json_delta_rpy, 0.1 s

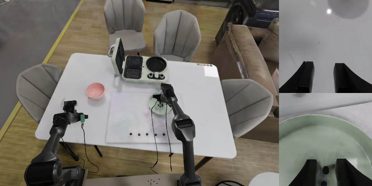R 530 -170 24, 27 -2 -96, -9 -100 -1, 21. L 292 347 143, 47 9 -88, 17 -98 -1, 24. Camera -99 -29 1029, 56 3 -83, 9 -100 3

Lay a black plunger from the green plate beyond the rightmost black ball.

{"right": {"position": {"x": 0.4, "y": 0.2, "z": -0.1}, "grip": 0.24}}
